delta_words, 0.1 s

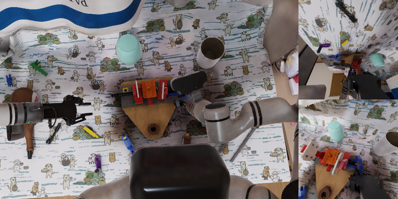R 118 915 196, -12 92 36, 94 -1 33, 12. L -192 815 136, 78 60 16, -17 -5 99, 26. Camera 964, 0 98 20, 100 0 0

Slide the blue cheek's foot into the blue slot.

R left 2 tipaway 0 close 12 L right 0 close 1
